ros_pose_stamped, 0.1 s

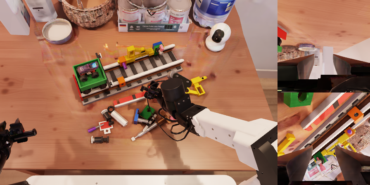R 373 -70 75, 71 34 -62, 8 84 54, 40. L 205 350 151, 79 20 -58, -25 97 0, 35. Camera 3 -4 784, 45 -2 -90, 2 -100 3
right_pose: {position: {x: 0.3734, y: -0.0701, z: 0.0746}, orientation: {x: 0.145, y: 0.888, z: 0.248, w: 0.358}}
right_gripper: {position: 0.0401}
left_pose: {position: {x: 0.2052, y: 0.3497, z: 0.1508}, orientation: {x: -0.113, y: 0.882, z: 0.056, w: 0.453}}
left_gripper: {position: 0.0347}

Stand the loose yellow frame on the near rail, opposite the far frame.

right_pose: {position: {x: 0.3741, y: -0.0893, z: 0.0732}, orientation: {x: 0.219, y: 0.889, z: 0.263, w: 0.303}}
right_gripper: {position: 0.0404}
left_pose: {position: {x: 0.2051, y: 0.3498, z: 0.1506}, orientation: {x: -0.113, y: 0.883, z: 0.056, w: 0.453}}
left_gripper: {position: 0.0342}
